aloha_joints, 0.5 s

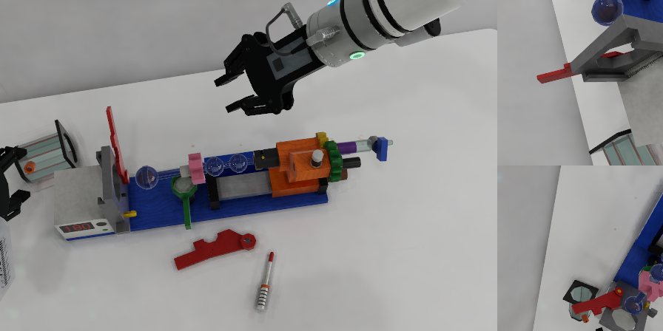R joints 88 75 0 53 -4 41 61, 471 18 261, 18 65 -74, -85 -27 -45, 25. L joints -20 -114 -135 -54 120 -59 -192, 493 322 90, 75 -31 -59, -55 19 -81, 61. Camera 110 55 785, 45 -7 -89, -15 -99 0
[-0.357, -1.993, -2.352, -0.948, 2.092, -1.030, -3.343, 0.98, 1.540, 1.313, 0.003, 0.932, -0.066, 0.723, 1.063, 0.41]

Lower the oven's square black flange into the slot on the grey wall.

[-0.371, -2.009, -2.336, -0.956, 2.190, -0.936, -3.649, 1.00, 1.540, 1.313, 0.003, 0.932, -0.066, 0.723, 1.063, 0.41]
